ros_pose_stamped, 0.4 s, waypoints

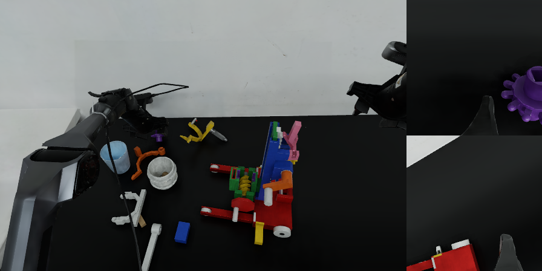R 391 -299 278, 50 -11 -86, -48 -86 -17, 45. L 588 205 43, 34 -22 -91, -7 -98 21, 65. Camera 20 25 635, 68 3 -73, -1 -100 -4
right_pose: {position: {x: 0.3906, y: -0.2993, z: 0.2783}, orientation: {x: -0.927, y: 0.264, z: -0.265, w: 0.018}}
right_gripper: {position: 0.0448}
left_pose: {position: {x: 0.5876, y: 0.2046, z: 0.0428}, orientation: {x: 0.978, y: -0.014, z: 0.177, w: 0.110}}
left_gripper: {position: 0.0653}

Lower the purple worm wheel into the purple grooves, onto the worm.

right_pose: {position: {x: 0.3908, y: -0.2991, z: 0.2782}, orientation: {x: -0.927, y: 0.263, z: -0.265, w: 0.018}}
right_gripper: {position: 0.0453}
left_pose: {position: {x: 0.5892, y: 0.2018, z: 0.0280}, orientation: {x: 0.979, y: -0.011, z: 0.171, w: 0.109}}
left_gripper: {position: 0.0662}
